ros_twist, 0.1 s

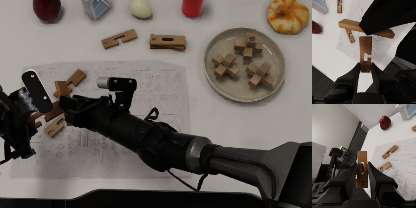R 263 196 185, 47 82 -32, 35 -51 -78, 27. L 218 281 163, 22 -6 -97, -82 -55 -15, 27. Camera -1 26 859, 37 0 -93, 4 -100 1

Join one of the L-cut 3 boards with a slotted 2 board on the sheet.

right_twist: {linear: {x: -0.024, y: 0.024, z: -0.012}, angular: {x: 0.00, y: 0.00, z: 0.00}}
right_gripper: {position: 0.015}
left_twist: {linear: {x: 0.000, y: 0.000, z: 0.000}, angular: {x: 0.00, y: 0.00, z: 0.00}}
left_gripper: {position: 0.015}
